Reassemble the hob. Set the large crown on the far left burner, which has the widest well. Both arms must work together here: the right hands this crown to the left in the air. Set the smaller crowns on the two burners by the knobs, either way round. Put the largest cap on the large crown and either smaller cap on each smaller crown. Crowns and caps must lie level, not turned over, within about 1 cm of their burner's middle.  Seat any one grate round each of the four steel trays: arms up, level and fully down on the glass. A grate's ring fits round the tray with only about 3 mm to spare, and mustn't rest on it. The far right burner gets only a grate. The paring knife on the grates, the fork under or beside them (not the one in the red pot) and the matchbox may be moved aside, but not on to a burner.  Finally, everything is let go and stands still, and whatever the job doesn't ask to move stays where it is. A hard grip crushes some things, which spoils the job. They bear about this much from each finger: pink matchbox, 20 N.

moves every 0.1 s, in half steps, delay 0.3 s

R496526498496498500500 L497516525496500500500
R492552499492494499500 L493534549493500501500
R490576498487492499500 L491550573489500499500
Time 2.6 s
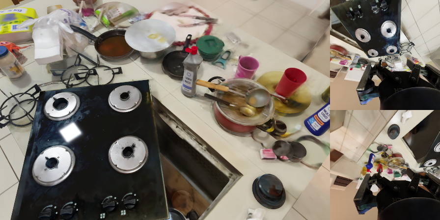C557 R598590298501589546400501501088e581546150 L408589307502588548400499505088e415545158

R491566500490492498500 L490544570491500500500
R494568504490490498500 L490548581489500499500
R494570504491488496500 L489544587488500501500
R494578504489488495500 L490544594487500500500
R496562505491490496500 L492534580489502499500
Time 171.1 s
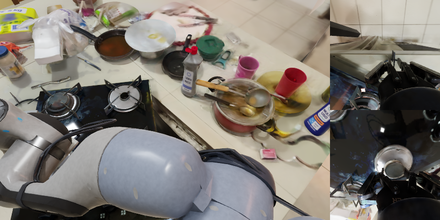C557 R404669311485598509451500413069e519576256 L342680358500600500431500573030e398550277

R531510481497500492490
R531510481497500492490
R531510481497500492490
R531510481497500492490
R531510481497500492490
R531510481497500492490
R528506482497500492490
R527502484497500492490
R525498485497500492490
R524494487497500492490
R524494487497500492490
R524494487497500492490
R524494487497500492490
R524494487497500492490
R522494486496500494490
R522494486496500494490
R519494487496500494490
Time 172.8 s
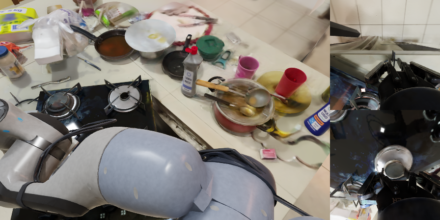C557 R404669311486599508451500413069e519576256 L342680358500600500431500573030e398550277

R513494491
R508494493
R504494495
R502494496
R499494497
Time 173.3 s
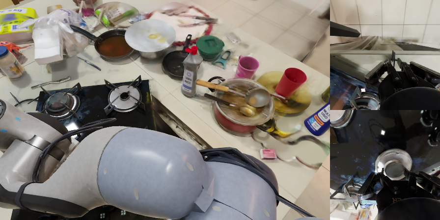C557 R406669310489599507451501413069e519575255 L342680358500600500431500573030e398550277

R496494498
R496494500
R493494501
R493494501
R493494501
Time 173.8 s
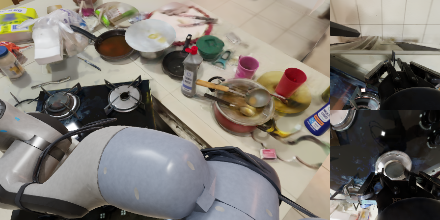C557 R407669309490599507451501413069e519574255 L342680358500600500431500573030e398550277

R493494501
R493494501
R493494501
R493494501
R495496502
R495496502
R495498502
R496500500
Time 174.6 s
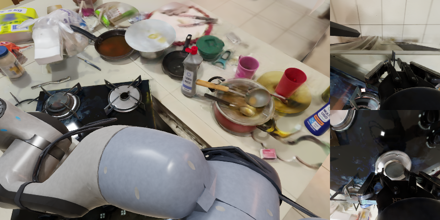C557 R407669309489599507451500413069e519574255 L342680358500600500431500573030e398550277

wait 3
R497494501
R497484501
R494480504
R492476503
R492478503
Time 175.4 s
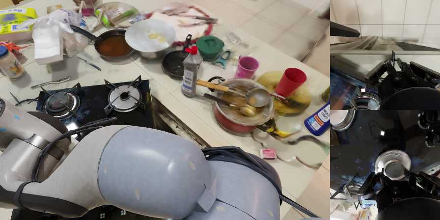C557 R407668310488599507451500413069e519574255 L342680358500600500432500573030e398550277

R494482504
R497492501
R498502499
R498514499
R499522497
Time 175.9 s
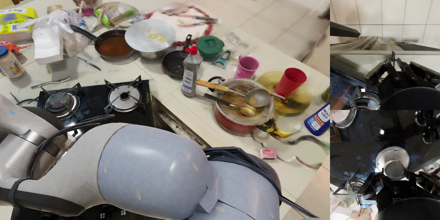C557 R405663311487599507450500413068e519574255 L342680358500600500432500573030e398550277

R500526500
R498528499
R497528501
R497528503
R494522504
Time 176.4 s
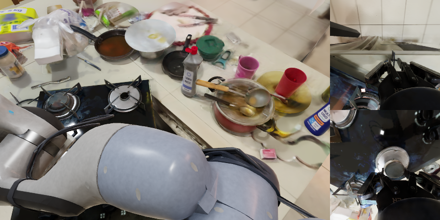C557 R405665310488599507450500413068e519575255 L342680358500600500432500573030e398550277

R494516504
R493512506
R493510506
R493508506
R493508506
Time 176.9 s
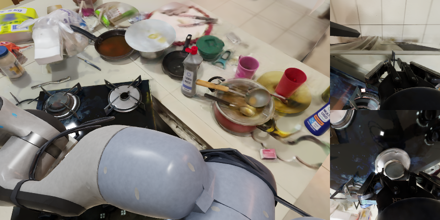C557 R406668310489599506450499413068e519576255 L342680358500600500432500573030e398550277

R493508506
R496508505
R498506505
R498502504
hold
hold
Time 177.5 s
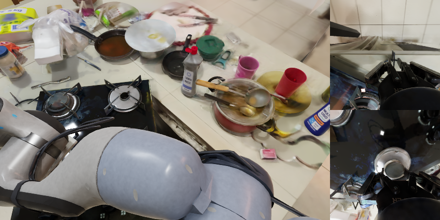C557 R405669310488599506451500413068e518577255 L342680358500600500432500573030e398550277

hold
hold
hold
R503500499
hold
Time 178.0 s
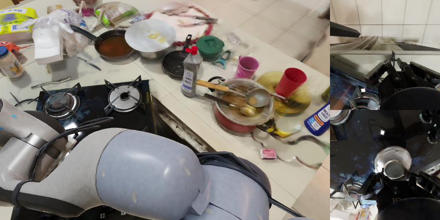C557 R404669311488599507451500413068e518578255 L342680358500600500432500573030e398550277

hold
hold
L500500500500500500470
L500500500500500500470
L500500500500500500471
L500500500500500500485
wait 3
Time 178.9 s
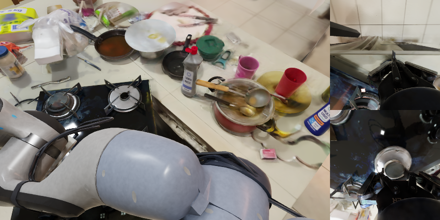C557 R404669311488599507451500413068e518578255 L342680358500600500432500573004e398550277

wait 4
L485498513
L470496523
L455496537
L443496542
L439498547
L438498549
L446476546
L454452543
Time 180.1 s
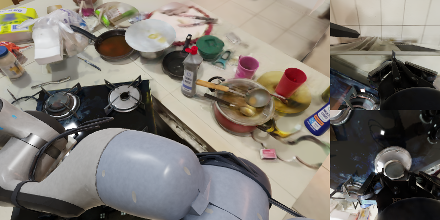C557 R404669311488599507451500413068e518578255 L335679363499600499431500573004e395554279

L468408532
L480370524
L489344515
L498328505
L503368499
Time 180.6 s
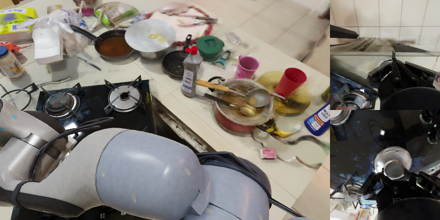C557 R404669310488599507451500413068e518578255 L327671369499600498432500573004e393556280

L505418494
L505464494
L505492494
L507500494
L506498496
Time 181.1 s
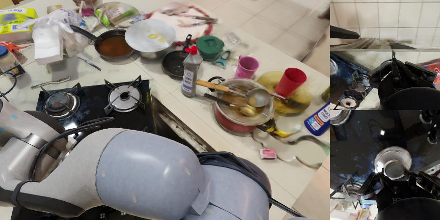C557 R404669310488599507451500413068e518578255 L326649370499600499432500573004e393551276

L505496498
L504494500
L504494500
L504492502
L504492502
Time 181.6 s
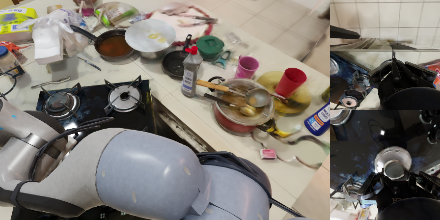C557 R404669310489599507451500413068e518578255 L326650369499600499432501573004e393550276

L504494500
L503498499
hold
hold
hold
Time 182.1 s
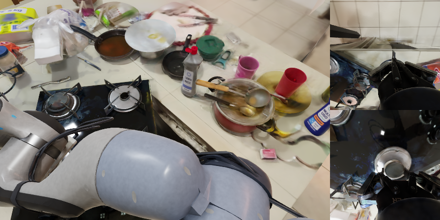C557 R405669310489599507451500413068e518578255 L327649369500600499431500573004e393550275

hold
hold
hold
hold
R500500500500500500514
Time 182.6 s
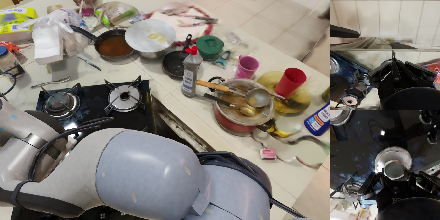C557 R405669310489599507451500413068e518578255 L327649369500600500431500573004e393549275

R500500500500500500511
R500500500500500500511
hold
hold
R501504498
